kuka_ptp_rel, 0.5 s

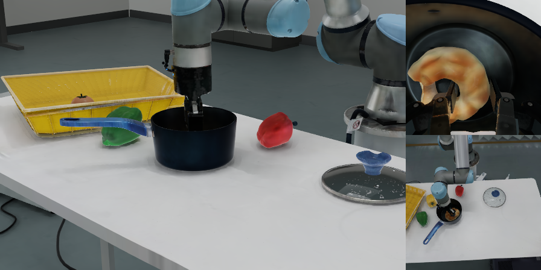R joints 120 -113 -109 -48 90 40, 549 168 22, 0 0 -100, -17 -98 0, 44. Camera 835 1411 479, -23 -92 -32, -97 24 -1

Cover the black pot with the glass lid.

PTP_REL {A1 0.01, A2 6.80, A3 5.86, A4 -12.61, A5 0.00, A6 0.01}
GRIP(43.9)
